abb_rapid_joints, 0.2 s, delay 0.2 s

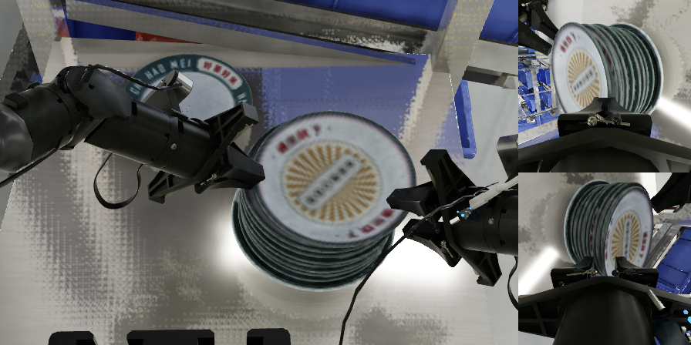R joints -14 62 -33 60 51 -8, 261 -206 137, 49 57 -66, 43 49 75, 30. L joints -29 100 -70 -59 45 -3, 310 -30 138, 12 -75 -65, -11 64 -76, 0. Camera -126 -13 762, 57 -4 -82, -1 -100 4
T_ROB_R: MoveAbsJ [-14.5,62.2,-32.8,60.2,51.2,-8.1], vmax, fine, tool0;
T_ROB_R: g_MoveTo 29.5;
T_ROB_L: MoveAbsJ [-29.4,99.8,-70.1,-58.6,44.9,-2.7], vmax, fine, tool0;
T_ROB_L: g_MoveTo 0.0;

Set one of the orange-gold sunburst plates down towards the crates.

T_ROB_R: MoveAbsJ [-13.8,62.8,-32.9,60.5,50.7,-8.2], vmax, fine, tool0;
T_ROB_R: g_MoveTo 30.0;
T_ROB_L: MoveAbsJ [-29.5,100.8,-68.1,-59.9,43.6,-0.5], vmax, fine, tool0;
